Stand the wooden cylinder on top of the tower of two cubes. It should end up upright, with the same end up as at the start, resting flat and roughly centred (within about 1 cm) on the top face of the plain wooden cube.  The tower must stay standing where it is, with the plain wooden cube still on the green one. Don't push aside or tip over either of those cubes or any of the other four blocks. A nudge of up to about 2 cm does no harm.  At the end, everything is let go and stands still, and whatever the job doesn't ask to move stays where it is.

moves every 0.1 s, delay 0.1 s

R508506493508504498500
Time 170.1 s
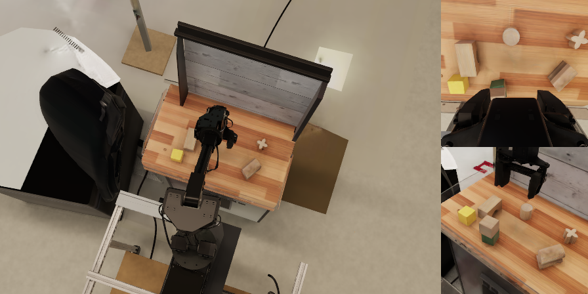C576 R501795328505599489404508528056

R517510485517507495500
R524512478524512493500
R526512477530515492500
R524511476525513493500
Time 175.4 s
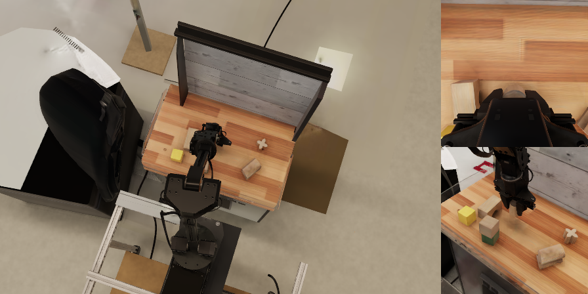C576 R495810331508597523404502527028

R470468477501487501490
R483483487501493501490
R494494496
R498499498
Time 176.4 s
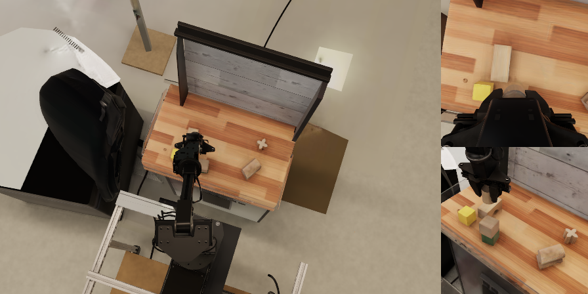C576 R487802325505597526401501517028

R509503482
R510504481
R512504484
R509506490
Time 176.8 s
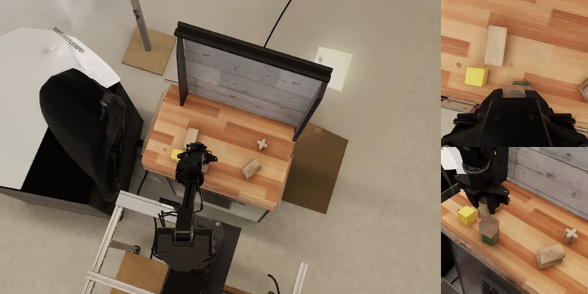C576 R490804317504597523401501514028

R506507495
R504508498
R503507500
R502504500
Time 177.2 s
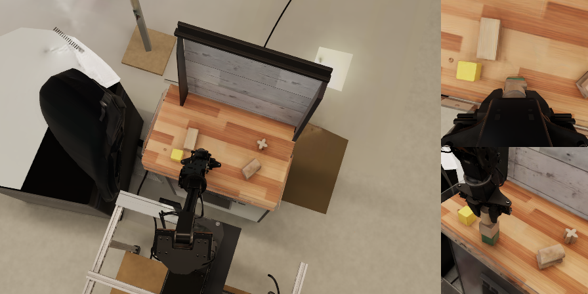C576 R491806316504597525401501515028

R502502500
hold
hold
hold
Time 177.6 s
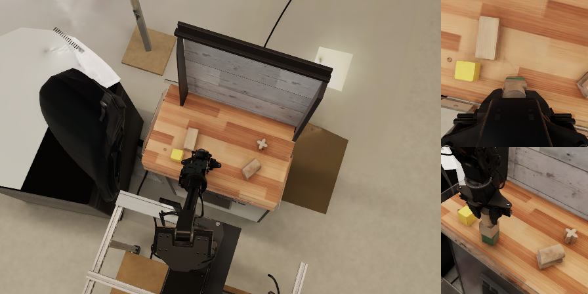C576 R491807315504597525401501515028

hold
hold
hold
hold
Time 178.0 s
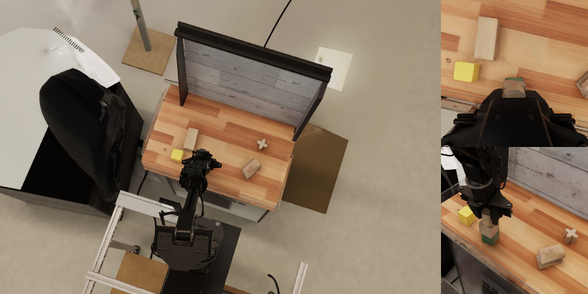C576 R492807315505597525401501516028

hold
R500500501500500500514
R500500500500500500512
R499500500500500500508
hold
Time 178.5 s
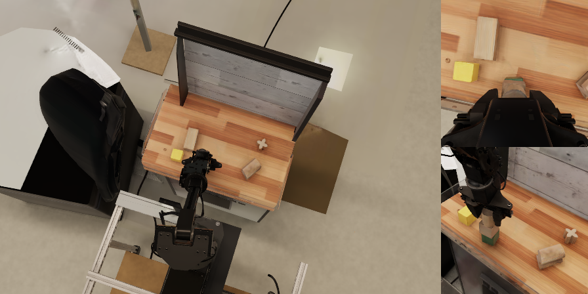C576 R492807315505597525401501516039

hold
hold
R499493493500500500517
R499487485500500500517
R498481475500500500509
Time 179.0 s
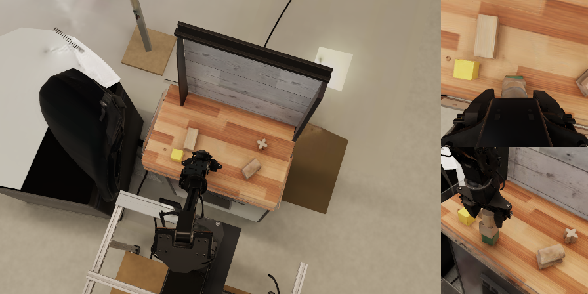C576 R491805313504597525401500515055

R497477468
R498479472
R500483479
R500491488
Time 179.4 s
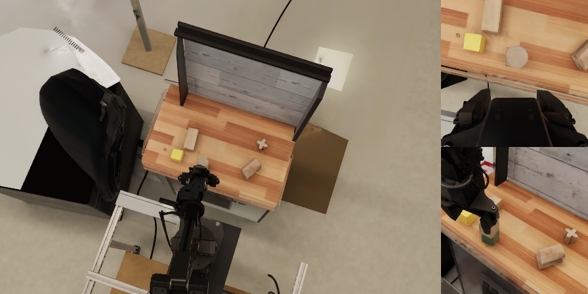C576 R490798302503597524401499515056

R501497496
R501500498
hold
hold
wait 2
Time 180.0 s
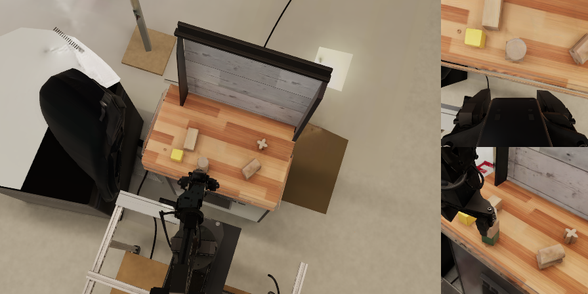C576 R490797301504597525401500516056

hold
hold
hold
hold
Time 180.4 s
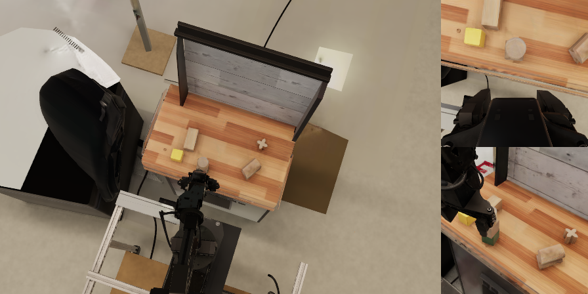C576 R490797301504597525401500516056

hold
hold
hold
hold
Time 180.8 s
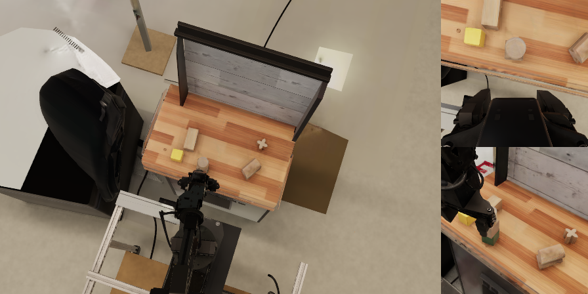C576 R490797301504597525401500516056

hold
hold
hold
hold
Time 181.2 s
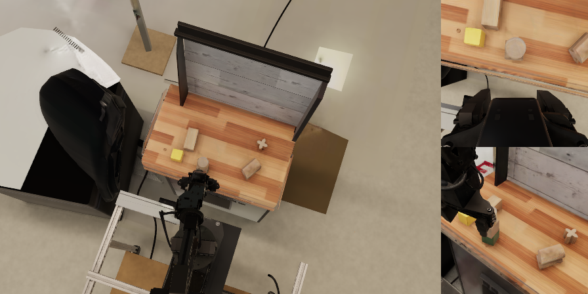C576 R490797301504597525401500516056

done
